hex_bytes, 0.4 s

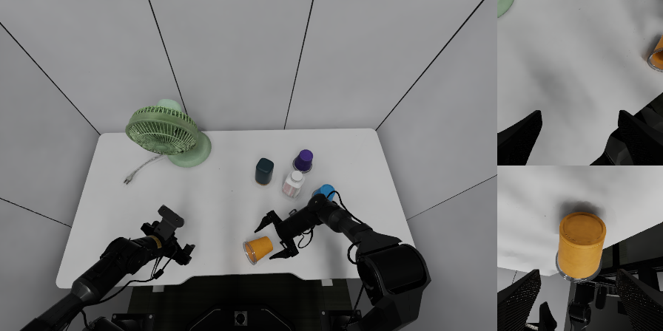R 67 803 157, -65 70 -28, 49 12 -86, 83. L -192 750 158, 24 91 34, 82 0 -58, 87. Camera 885, 1 88 47, 100 -2 0

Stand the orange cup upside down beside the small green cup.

8008008007FA8007FA2987FE8037FE8008008001EB
